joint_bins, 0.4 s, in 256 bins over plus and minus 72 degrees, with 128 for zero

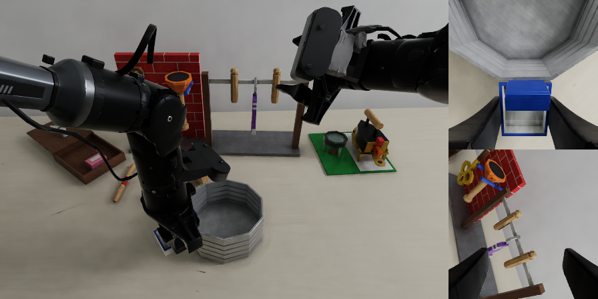R joints 10 99 -58 -62 -27 -1, 460 -127 256, 78 54 -31, 55 -36 75, 70. L joints -40 115 -76 -1 56 19, 291 63 63, 0 0 -100, -85 -53 0, 42. Camera 5 -20 452, 78 1 -62, 0 -100 -2

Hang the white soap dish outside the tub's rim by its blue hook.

128 128 128 128 128 128 180 128 128 129 128 126 128 0
